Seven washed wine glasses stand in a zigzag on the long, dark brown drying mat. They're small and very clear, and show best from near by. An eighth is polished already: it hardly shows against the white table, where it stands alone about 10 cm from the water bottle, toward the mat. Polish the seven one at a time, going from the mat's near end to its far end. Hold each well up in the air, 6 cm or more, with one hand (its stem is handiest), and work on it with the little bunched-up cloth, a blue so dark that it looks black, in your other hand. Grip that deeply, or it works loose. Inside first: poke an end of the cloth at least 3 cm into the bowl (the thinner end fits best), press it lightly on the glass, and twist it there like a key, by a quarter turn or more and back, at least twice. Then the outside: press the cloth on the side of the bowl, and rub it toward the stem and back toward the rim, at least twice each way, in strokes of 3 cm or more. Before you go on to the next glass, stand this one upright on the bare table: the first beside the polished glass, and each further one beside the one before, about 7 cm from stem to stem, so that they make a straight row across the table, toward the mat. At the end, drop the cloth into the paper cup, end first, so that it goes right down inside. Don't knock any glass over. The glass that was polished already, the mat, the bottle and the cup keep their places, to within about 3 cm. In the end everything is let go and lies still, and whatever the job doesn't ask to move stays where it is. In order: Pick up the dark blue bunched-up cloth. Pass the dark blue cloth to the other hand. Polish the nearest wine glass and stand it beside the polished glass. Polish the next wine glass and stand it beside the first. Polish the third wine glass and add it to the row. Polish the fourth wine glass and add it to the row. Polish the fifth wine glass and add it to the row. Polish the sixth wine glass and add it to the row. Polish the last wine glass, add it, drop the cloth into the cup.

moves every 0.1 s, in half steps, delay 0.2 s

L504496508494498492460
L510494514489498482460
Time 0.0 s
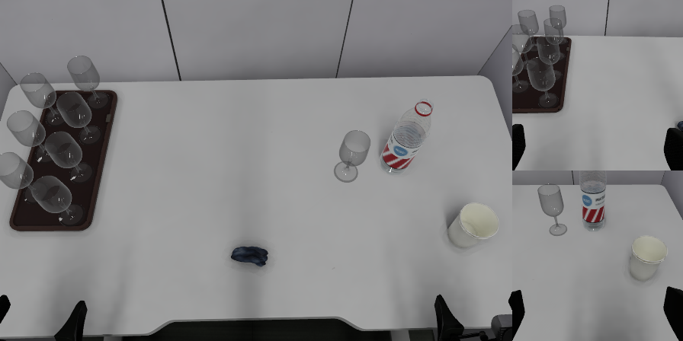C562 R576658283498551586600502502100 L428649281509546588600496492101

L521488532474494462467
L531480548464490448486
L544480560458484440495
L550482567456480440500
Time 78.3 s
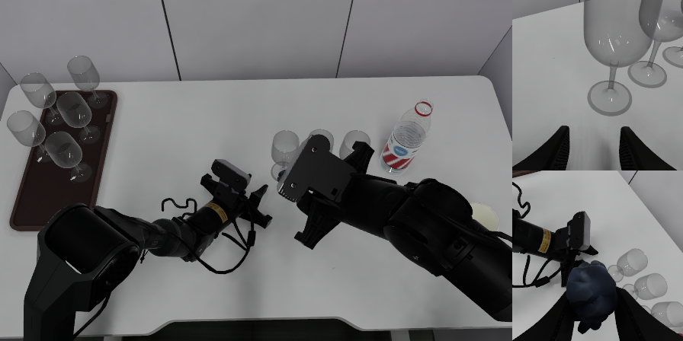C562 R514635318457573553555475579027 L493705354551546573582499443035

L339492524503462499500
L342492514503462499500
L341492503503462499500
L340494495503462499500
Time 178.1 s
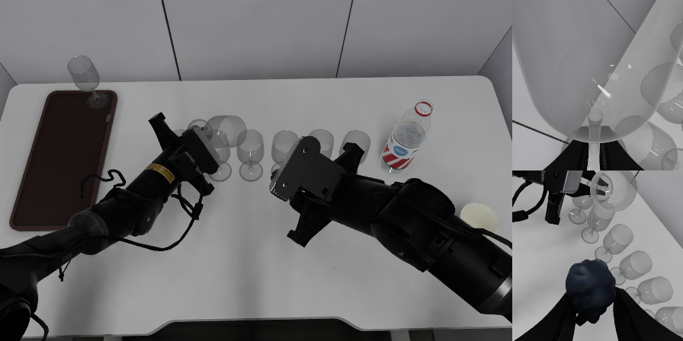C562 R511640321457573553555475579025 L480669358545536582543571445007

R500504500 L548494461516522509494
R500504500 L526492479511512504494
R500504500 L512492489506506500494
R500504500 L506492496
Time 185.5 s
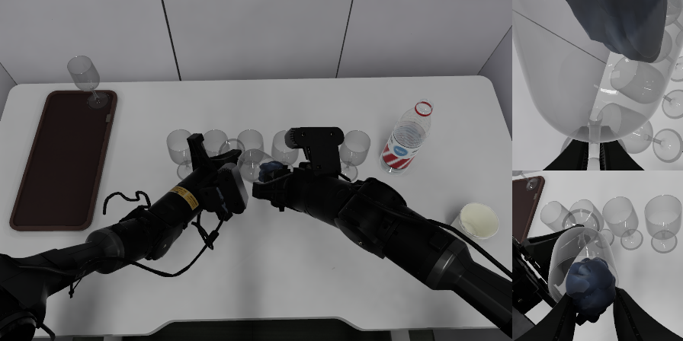C562 R505653328456571555586551502025 L491669349555533577527579446007

R496500501439594573490
R500502500477532524490
R503506499515474480490
R502508501546428443490
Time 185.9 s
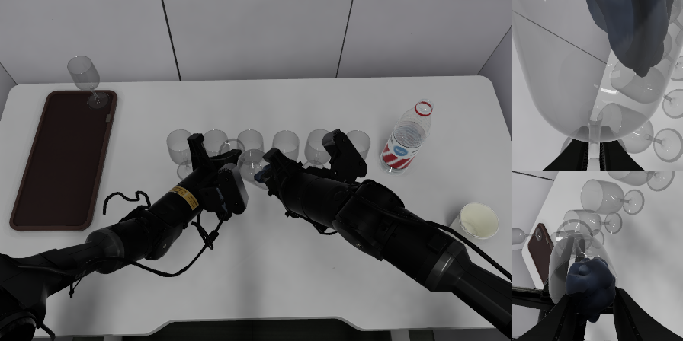C562 R504652327456571555549570448025 L491669349555533577527580446007

R504508501560406425490
R505506504565396416490
R505504504568392413490
R505504504568390413490
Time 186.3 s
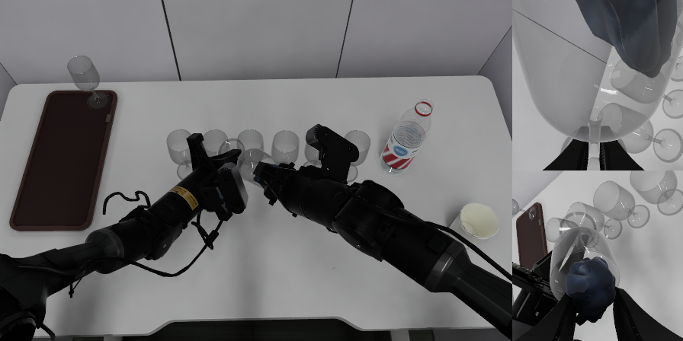C562 R504652327455571554584554498025 L491669350555533577528579446007

R504502506568390413490
R503502505564398418490
R501500503558404424490
R499500502537438451490
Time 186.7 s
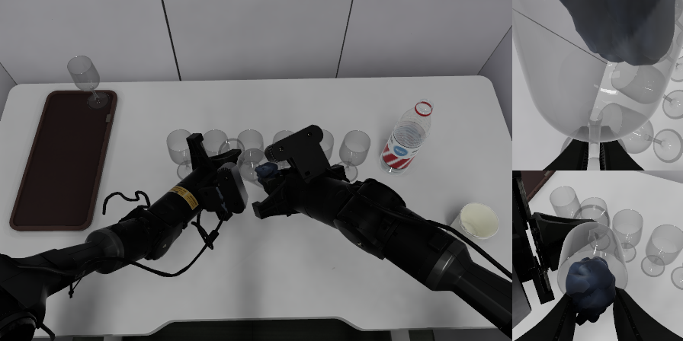C562 R505652328456572554578500562025 L491669350555533577528579446007

R499502502519468475490
R499502502504490493490
hold
hold
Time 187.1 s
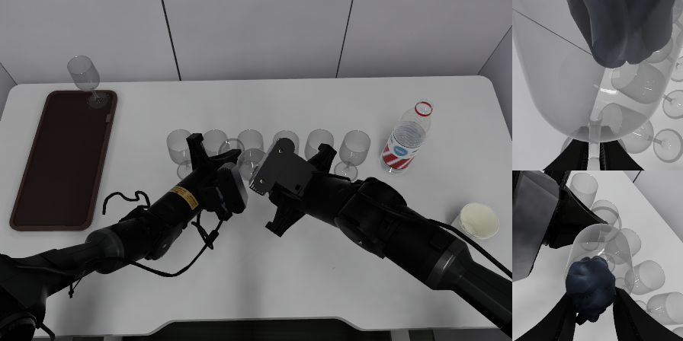C562 R505652328457572554556475579025 L491669350555533577528579446007

hold
R503478499
R506456494
R514442482
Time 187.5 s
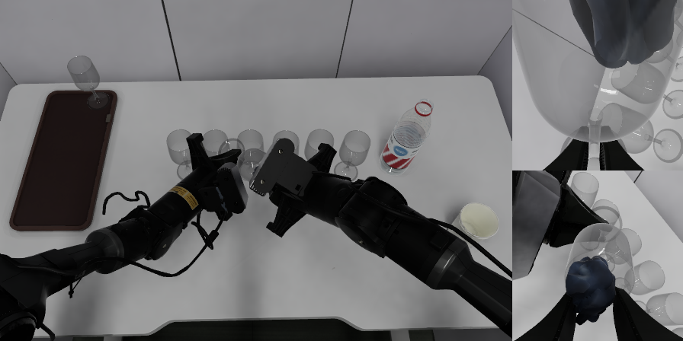C562 R505652328457572554555474579025 L491669350555533577528579446007

R520434471 L500504500498500499494
R519432468 L501508498495498490494
R514430469506500506490 L501508498493496481494
R504444476506500506490 L501510498489494463494
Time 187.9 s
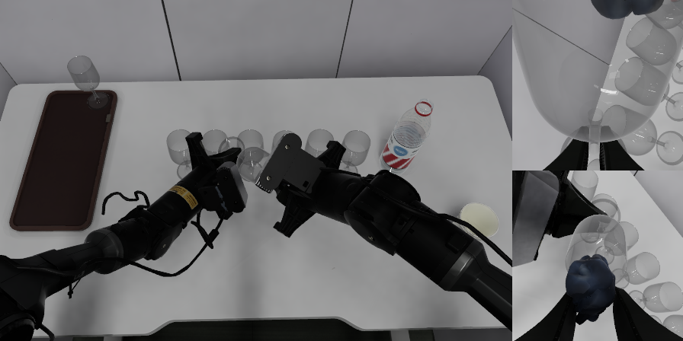C562 R509646325459575552556476579025 L491668350555531577530579447007

R498458480505500504490 L501516496483492448494
R490466493506500506490 L504522493479492441494
R477454505513500513490 L511534485476496444494
R471454518514498515490 L512542481478500457494
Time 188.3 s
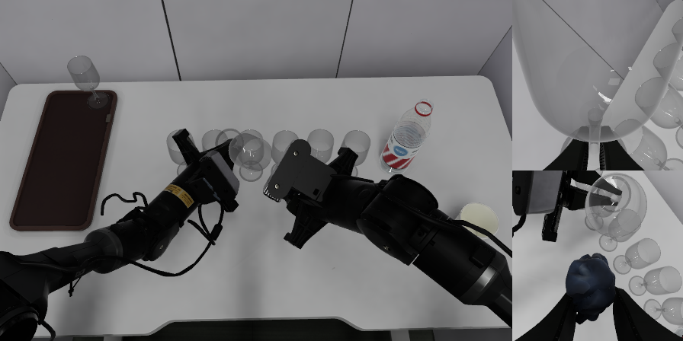C562 R512645320463579548554476581025 L489663352556516582558562448007

R467460525514498515490 L514542482483502469494
R464468533515498513490 L512542483487504487494
R459470535514498515490 L512542483489506501494
R459464537515498518490 L512544481491506508494
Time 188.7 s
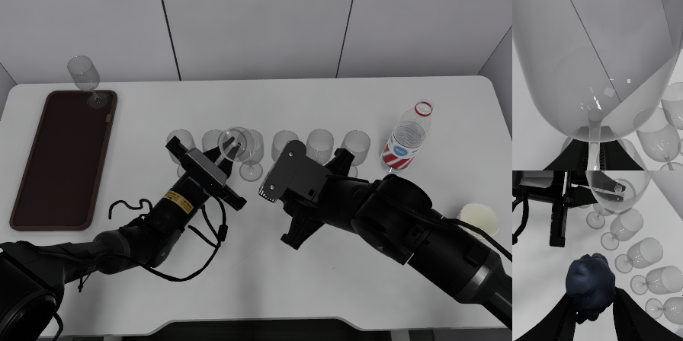C562 R510646320463580548554477581025 L489663352556506583574542447007

R458460539517498518490 L512546483490506511494
R464456533517500518490 L512546483492506512494
R471452524515500518490 L514546482492508512494
R477450520516498516490 L514538483492506512494
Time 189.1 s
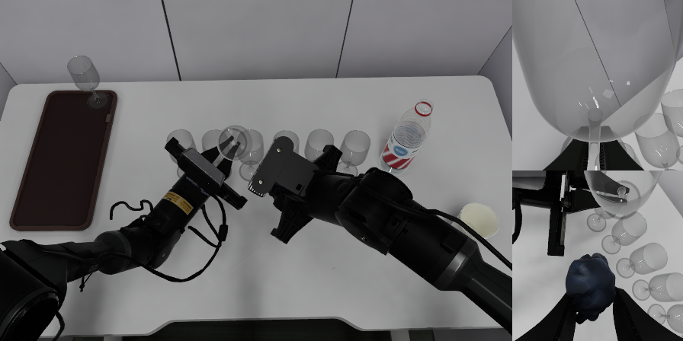C562 R507648323463580548554477581025 L489663352556506583575540447007

R479450519516498516490 L510524489495506509494
R479452519516498516490 L507514492498504506494
R479452519516500516490 L503508497
R482458515515500513490 L503504499
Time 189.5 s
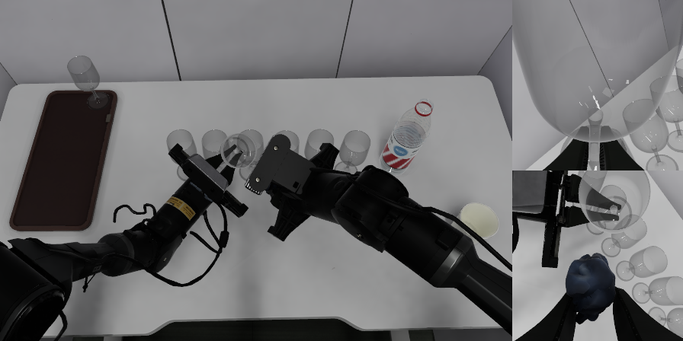C562 R506647324462579549554476581025 L490667351557511581572541444007

R489470509510500509490
R494482504504500506490
R495484503504500506490
R495486503504500506490
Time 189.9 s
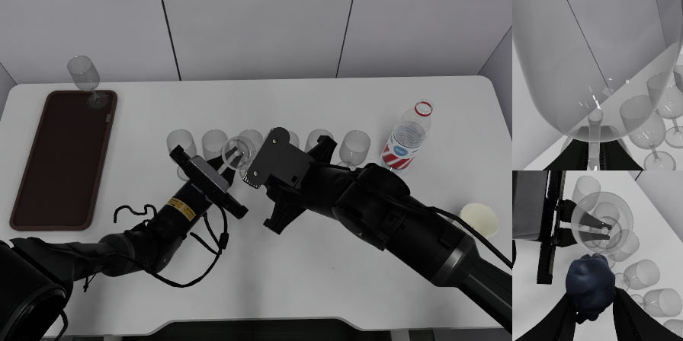C562 R505644326459575552555475580025 L490668350557511581572541444007

R496486501
R497488501
R497490501
R497492503
R497496503
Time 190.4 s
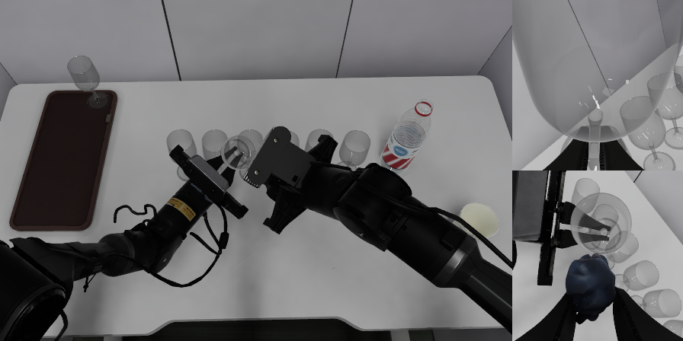C562 R505643326459575552556475579025 L490668351557511581572541444007

R497496501
R497496501
hold
hold
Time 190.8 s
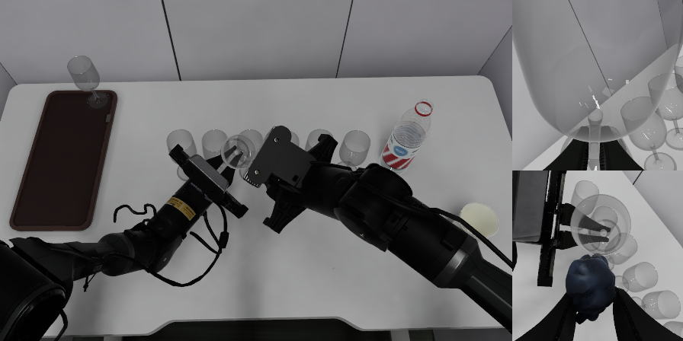C562 R504643326458574552556475579025 L490668351557511581572541444007

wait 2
R499510504
R500522506
R500538515
R500554521 L503502497
R500562525 L506500496
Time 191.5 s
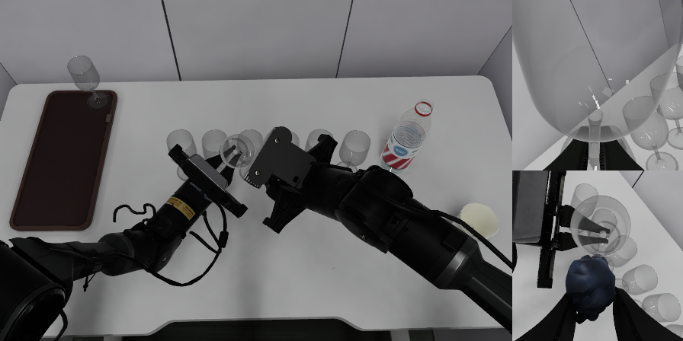C562 R504644327457572554556475579025 L489668351556511582573541445007

R499568529496500494490 L508498494
R498562525494500494490 L509498492
R496556518494500494490 L509498492
R494532504494498494490 L509498492
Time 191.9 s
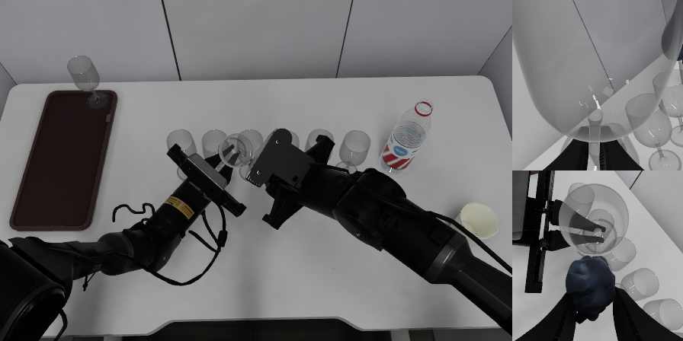C562 R504650331456571555556474578025 L489668351556511582572542445007

R493508496493500496490 L508498494
R499486485493500496490 L508498494
R504470476493500496490 L508498494
R503456470 L503500497
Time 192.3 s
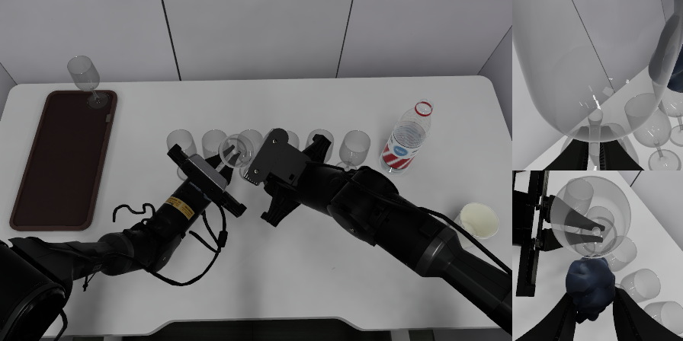C562 R504651332457572554556474579025 L489668351556511582572542445007

R501444465
R498446468 L494510504
R497454472 L492514504
R499494489 L494512504
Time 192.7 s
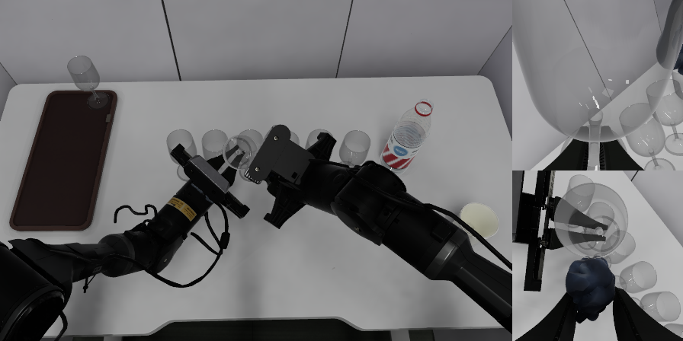C562 R505644328459574553556474579025 L491666350558509581572541444007

R499526502 L495512503
R498546512 L495510503
R498558518 L497504501
R496564520
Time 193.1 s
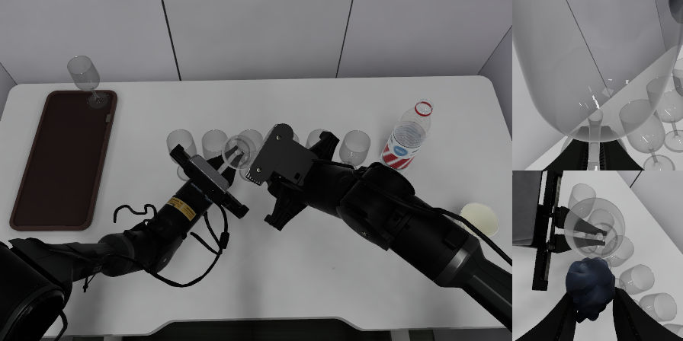C562 R505644327457572554556474579025 L490668350557512581572541444007

R495570523495500496490 L503490499
R495566522494500494490 L505486497
R496558518494500494490 L508486496
R496530507493500496490 L508488496
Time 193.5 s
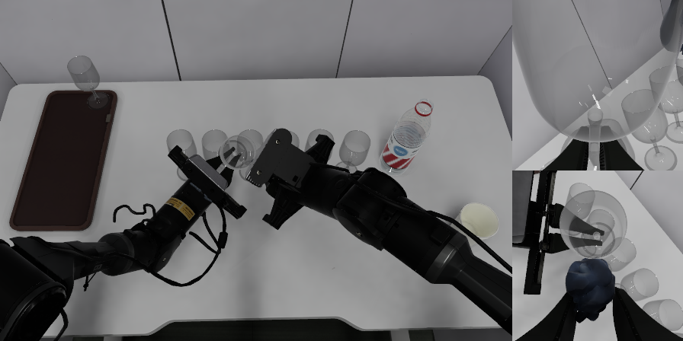C562 R504650331456571555556474579025 L489670351556513582572541444007

R494506498493500496490 L508488496
R500486487493500496490 L508488496
R503474478493500496490 L508490496
R504466474495500496490 L505494497
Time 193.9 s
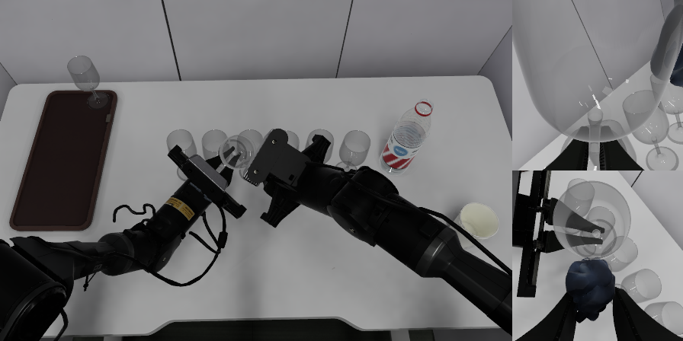C562 R503651331457572554556474579025 L489669351556512582572541445007

R503458472
R500460473 L497506503
R502468475 L497508503
R501482484 L497506503
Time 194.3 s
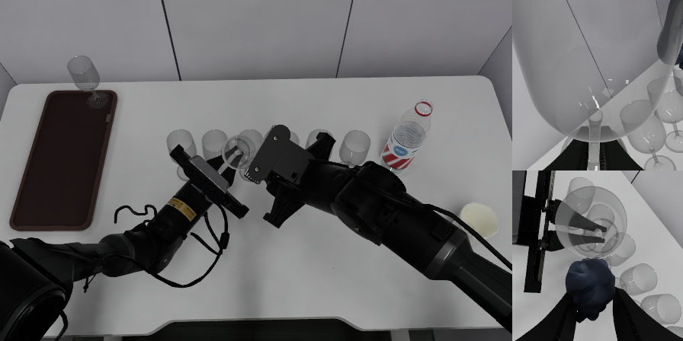C562 R505645328458574553555474579025 L490667350558510581572541444007

R499492489 L495506503
R498498493 L495506503
R498498493 L497506503
R498498493 L495504503
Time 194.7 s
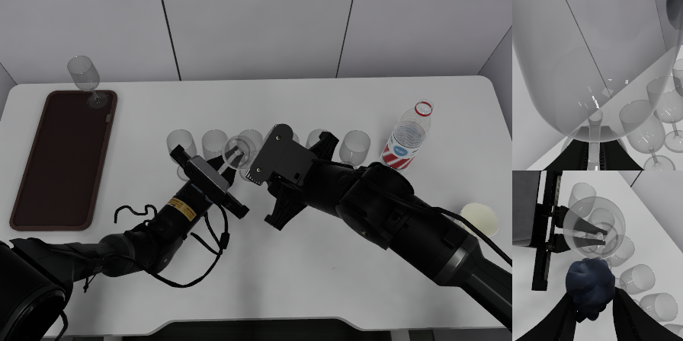C562 R505643327458573553556474579025 L491667350558510581572541444007

R497500495 L495504503
R499500496 L497502503
R499502496
R499504497
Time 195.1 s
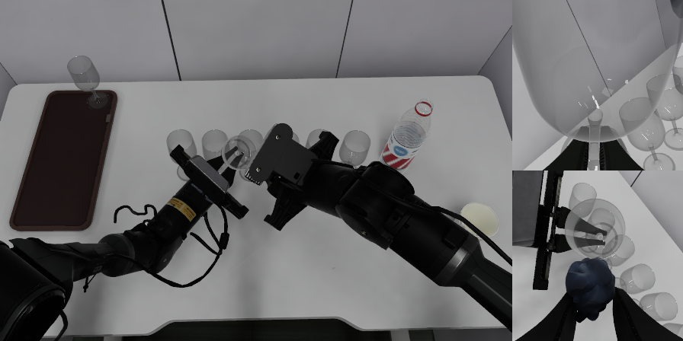C562 R505643327458574553556475579025 L490668350557511581572541444007

R499504497
R501504498
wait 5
R507498490 L492490498
R514494482 L485482495
R536482467 L444482503490490497494
R556474455 L406482512482478492494
R559486460496502494490 L368492525472464483494
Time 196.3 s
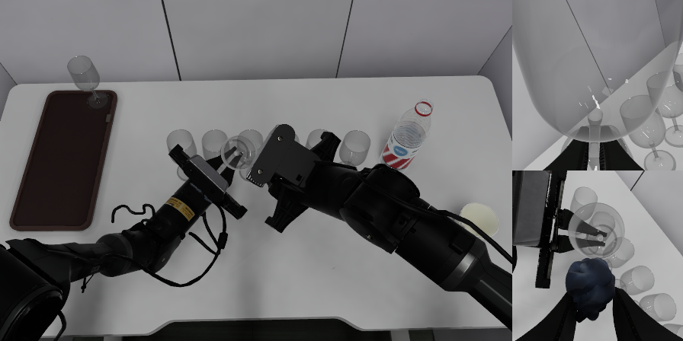C562 R505638324455571554555474579025 L489668350558514580570543443007

R555506467491502489490 L347498531466454474494
R539524483489502488490 L340504526464450469494
R528534490489504488490 L339508517464448467494
R522536497489504488490 L342512508465448466494
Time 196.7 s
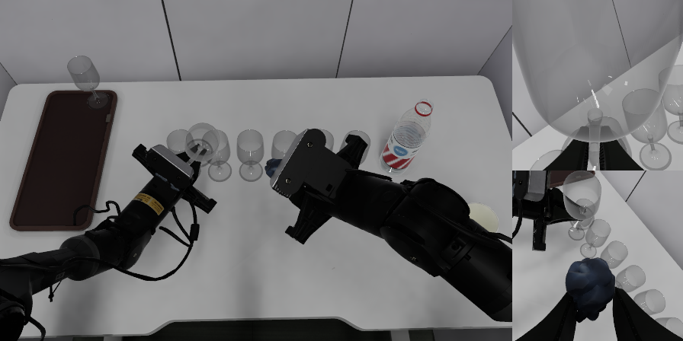C562 R511631319453568556556474579025 L467670353541526587583529452007

R521536499491504489490 L344516500467448464494
R521534500491504489490 L372540507475454467494
R519534500491504489490 L399562514480462470494
R516528501493504489490 L447580529490474478494
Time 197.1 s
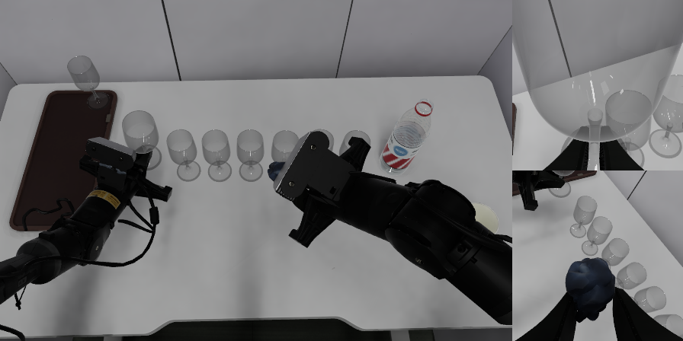C562 R511632318453569555555475579024 L445675354524539589595512470007

R510518501496502492490 L481588540499484483494
R506512502 L499584548506488487494
R503508503 L505574556512490489494
R501504503 L508560555513490492494
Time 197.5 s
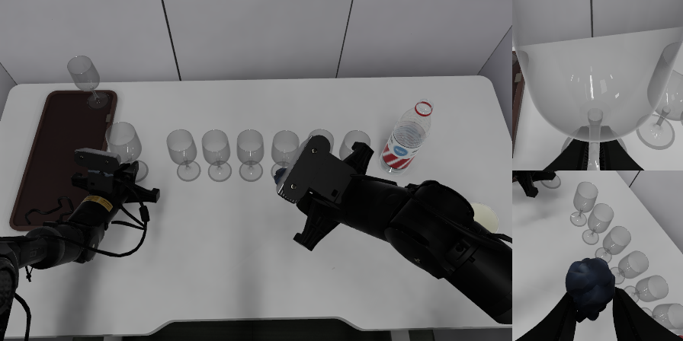C562 R513635318456573553555475579024 L438695358517548586598501479007

L509550551513490492494
L506532540513490494494
L505516531511490493494
L500504525511490493494
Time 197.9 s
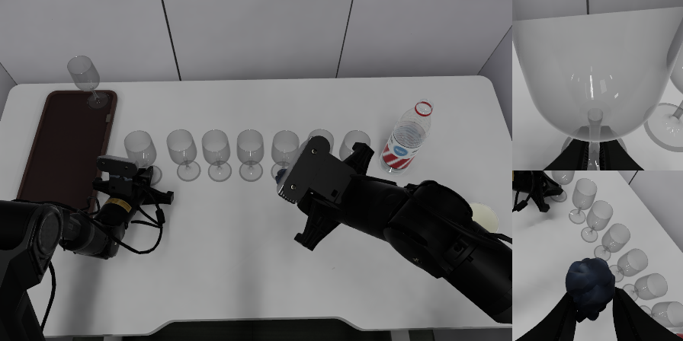C562 R514635318457573553555475579024 L441709363518548586598501480007

L498502520509490492494
L494504513506492494494
L491504508504492493494
L490504505502492494494
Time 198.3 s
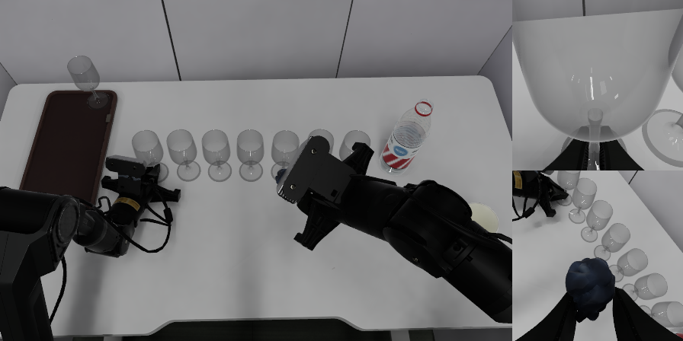C562 R514635318457573553555475579024 L443710366518543588598501480007

L489504503500492494494
L489504501499492496494
L487504500497492495494
L487504500497492495494
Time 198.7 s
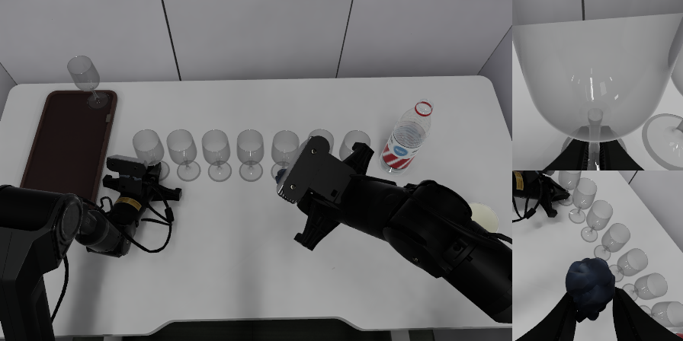C562 R514635318457573553555475579024 L443710367518542589598501480007

L489504501497492495494
L489504501499494497494
L492504499
L494502498
L496502499
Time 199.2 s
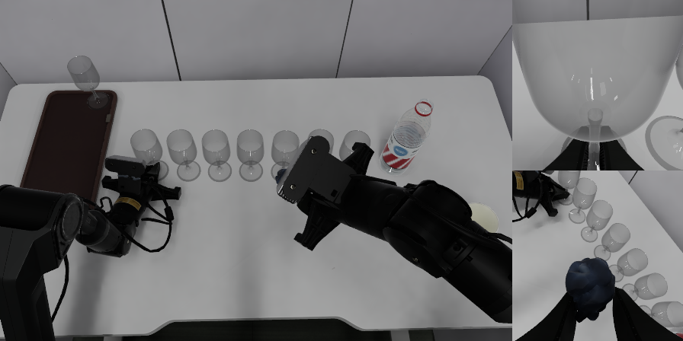C562 R514635318457573553555475579024 L442711367516542589598499482007

L498502499
hold
L499502497498500499530
L499502497498500499530
L500500500500500500520
L501490503
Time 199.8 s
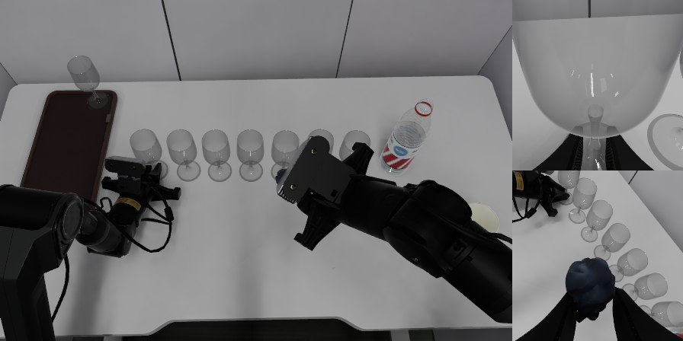C562 R514635318457573553555475579024 L442712367516544588599499483033

L501488504
L501488504
L503490503
L501490503
L501490503
L500488494
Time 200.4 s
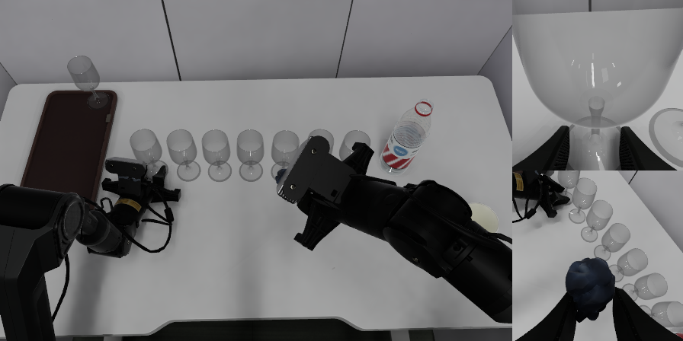C562 R514635318457573553555475579024 L442712367516544588599499483035

L498488487
L495478465
L492470447
L489460425
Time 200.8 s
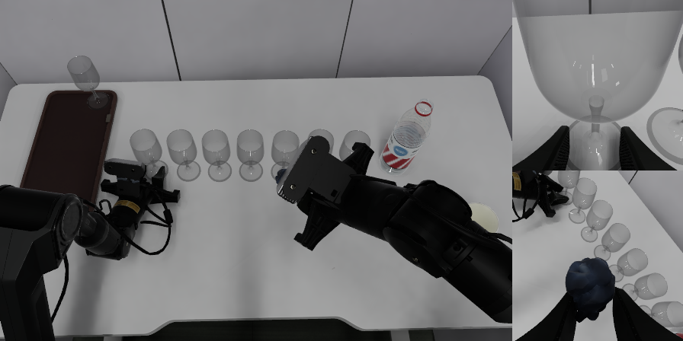C562 R514635318457573553555475579024 L442711364516544589599499483035

L486454413
L452456426503490499500
L420460443503478499500
L381474470503466499500
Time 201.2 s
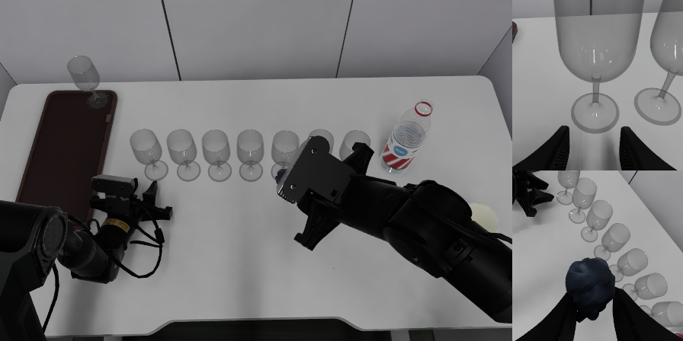C562 R514635318457573553555475579024 L438704350515544589599499484035

L361484489503458499500
L353484512503456499500
L357480525503460499500
L403470572503476499500
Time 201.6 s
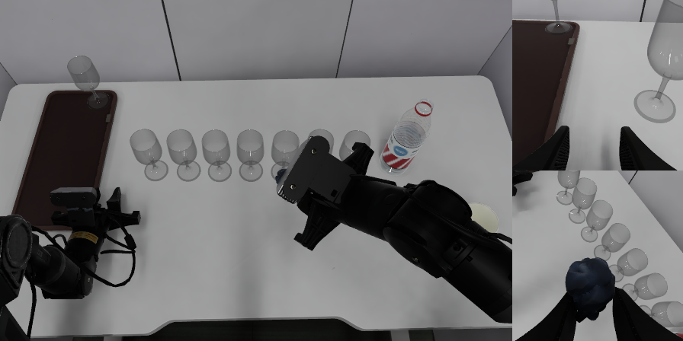C562 R514635318457573553555475579024 L417700347495542590600499506035

L449462612500490500500
L492460636500502500500
L511462642498508499500
L517484636496508499500
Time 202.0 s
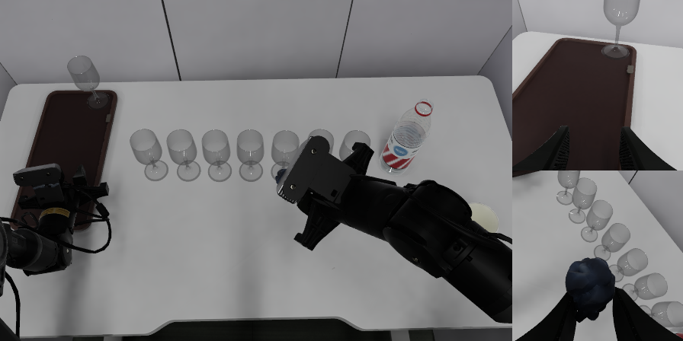C562 R514635318457573553555475579024 L403694363485540591598499517035

L515506629494508498500
L509532608494506500500
L502546593494504500500
L502542566494502500500
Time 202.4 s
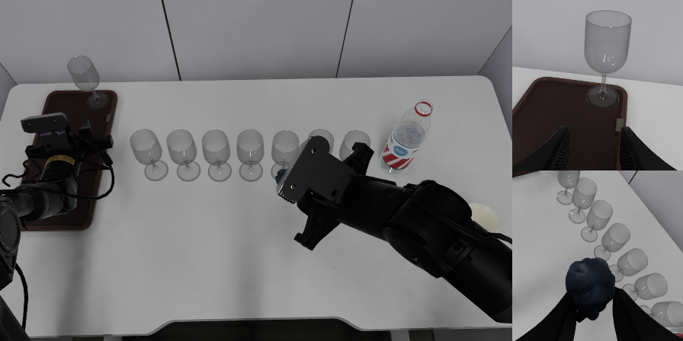C562 R514635318457573553555475579024 L404692385488539591599499514035

L502534545
L505520525
L506512514
L506508508
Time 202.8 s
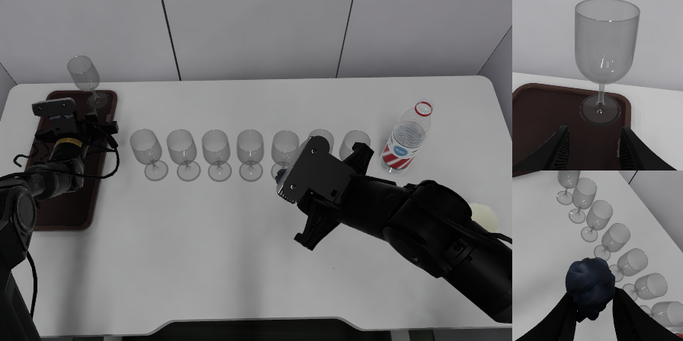C562 R514635318457573553555475579024 L404697393488540591599499513035

L506506506
L505506504
L505506504
L505504504
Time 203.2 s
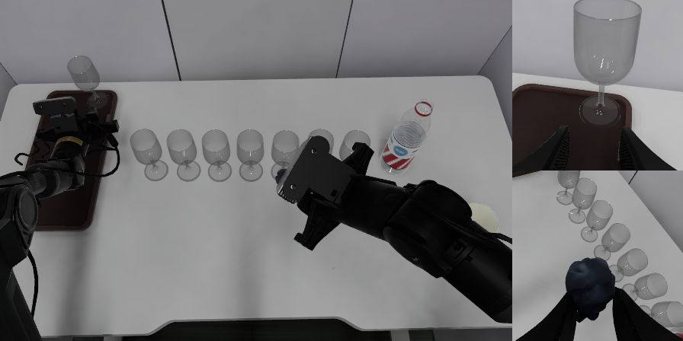C562 R514635318457573553555475579024 L404697394488540591599499513035

L504504501
hold
hold
hold
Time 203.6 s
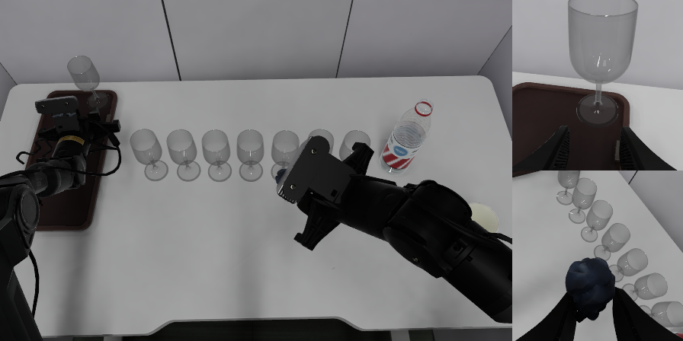C562 R514635318457573553555475579024 L404698394489541590599499513035

hold
L498506512
L498512525
L497522547
L496530566
L494532572
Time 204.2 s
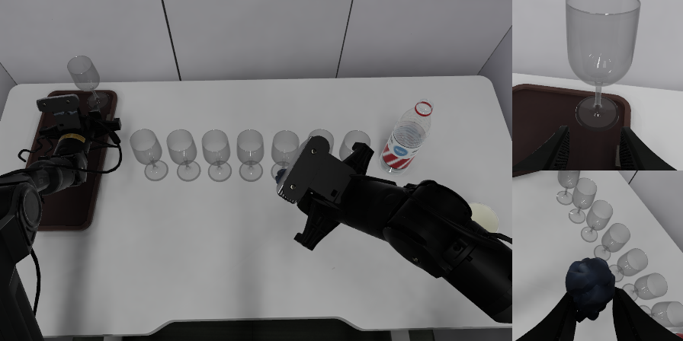C562 R514635318457573553555475579024 L404700398489541590599499513035

L492532569
L494526553
L496518539
L498510525
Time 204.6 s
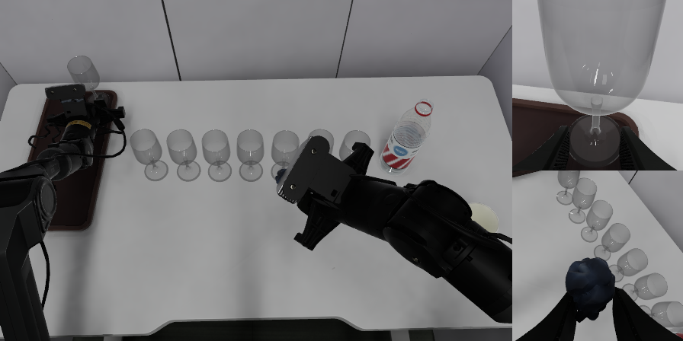C562 R514635318457573553555475579024 L403706410489541590599499513035

L499504516
L499500508
hold
hold
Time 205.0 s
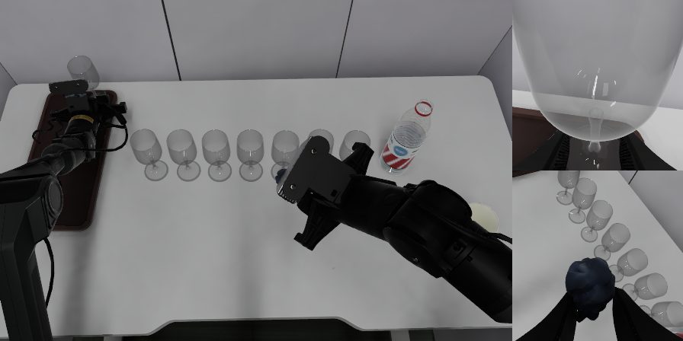C562 R514635318457573553555475579024 L402708413489542590599499513035

hold
L500498500500500500465
L500498500500500500465
L500498500500500500481
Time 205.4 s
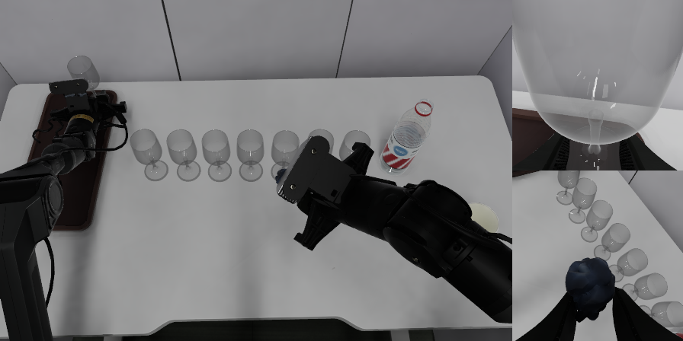C562 R514635318457573553555475579024 L402708413489542590599499513020

L500498500502500501494
L500498500502500501494
L499498502502500501494
L500488500
L501480498
L502438473
L505398451
L509362432
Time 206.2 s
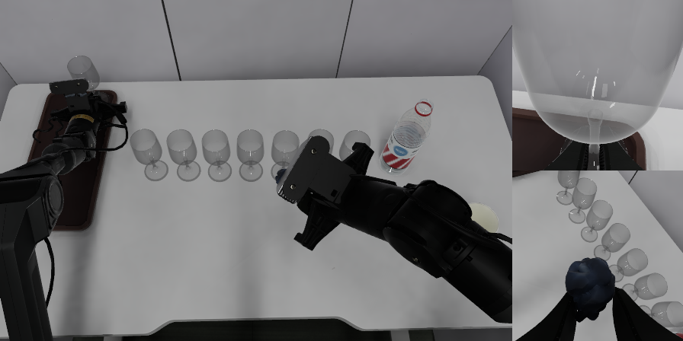C562 R514635318457573553555475579024 L403707412489543590599499513007

L510346423
L518350418504504501494
L530358415501506504494
L573392429501520517494
